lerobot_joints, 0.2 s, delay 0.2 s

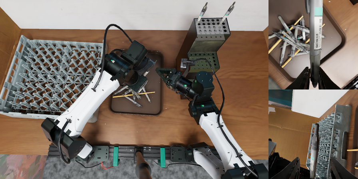R joints 12 67 37 18 -42 66, 326 -75 279, 59 79 -16, 13 -29 -95, 34. L joints -37 98 101 -75 7 4, 288 13 254, 18 -27 -95, -67 -74 9, 10. Camera 24 19 906, 34 1 -94, 2 -100 -1
{"right_j1.pos": 12.2, "right_j2.pos": 66.6, "right_j3.pos": 37.0, "right_j4.pos": 17.5, "right_j5.pos": -41.8, "right_j6.pos": 65.9, "right_grip.pos": 36, "left_j1.pos": -37.0, "left_j2.pos": 97.6, "left_j3.pos": 100.9, "left_j4.pos": -75.2, "left_j5.pos": 7.2, "left_j6.pos": 3.7, "left_grip.pos": 10}

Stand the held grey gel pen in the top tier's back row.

{"right_j1.pos": 12.3, "right_j2.pos": 66.7, "right_j3.pos": 37.2, "right_j4.pos": 18.0, "right_j5.pos": -41.5, "right_j6.pos": 66.0, "right_grip.pos": 36, "left_j1.pos": -37.0, "left_j2.pos": 97.6, "left_j3.pos": 100.9, "left_j4.pos": -75.2, "left_j5.pos": 7.2, "left_j6.pos": 3.7, "left_grip.pos": 0}
